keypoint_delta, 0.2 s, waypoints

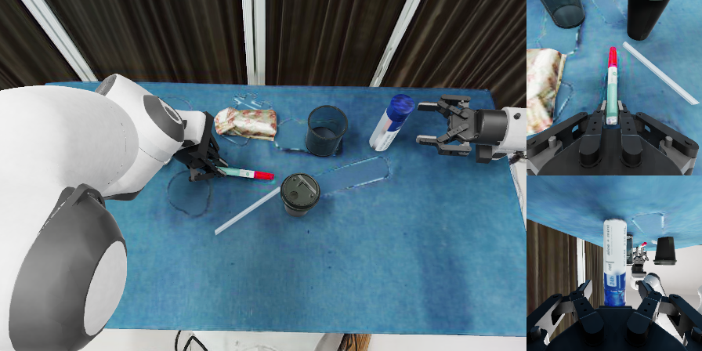R 351 720 428, -97 17 19, -19 0 -98, 74. L -101 819 363, 52 85 -7, -13 0 -99, 16. Camera 845, 0 92 39, 100 0 0

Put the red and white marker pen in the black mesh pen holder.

R500500500499500495501500504 L500477500503500516499500485
